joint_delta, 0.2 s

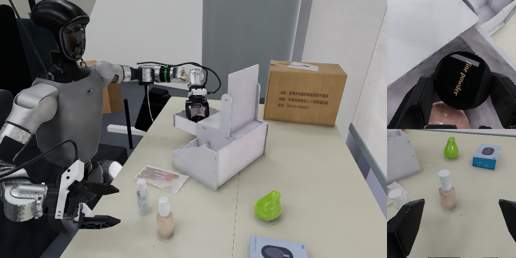R joints 3 -49 -35 -2 38 33 59, 283 -288 144, 81 50 -31, 50 -86 -7, 80. L joints -52 70 -35 28 -27 18 -77, 328 219 95, 26 -61 -75, -91 -41 2, 51. Camera 561 -673 566, -24 85 -48, 96 27 0

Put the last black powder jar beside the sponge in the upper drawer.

L503497496498502502503513
